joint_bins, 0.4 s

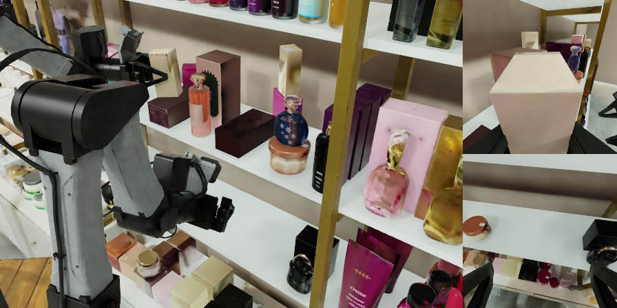R joints 18 100 21 48 6 3, 366 -147 -62, 84 17 -51, 20 -98 0, 96. L joints -2 111 64 47 60 -1, 481 91 140, 48 -88 0, -88 -48 2, 37. Camera -127 -621 487, 65 54 -53, 64 -77 -1

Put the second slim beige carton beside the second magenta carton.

128 128 128 128 128 128 255 134 150 174 96 122 136 83
